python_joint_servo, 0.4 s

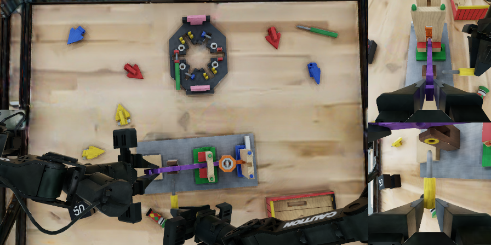R joints 28 122 81 -12 32 -72, -158 38 73, 22 69 -69, 7 -71 -70, 16. L joints -15 85 46 -12 -13 166, -62 85 119, 5 -67 -74, -100 -6 0, 10. Camera 3 -4 870, 5 3 -100, 0 -100 -3
right.servo_j([0.485, 2.128, 1.407, -0.203, 0.552, -1.254])
right.gripper.move(0.016)
left.servo_j([-0.267, 1.478, 0.806, -0.207, -0.224, 2.893])
left.gripper.move(0.010)

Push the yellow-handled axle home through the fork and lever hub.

right.gripper.move(0.000)
left.servo_j([-0.277, 1.467, 0.728, -0.092, -0.248, 2.897])
left.gripper.move(0.000)
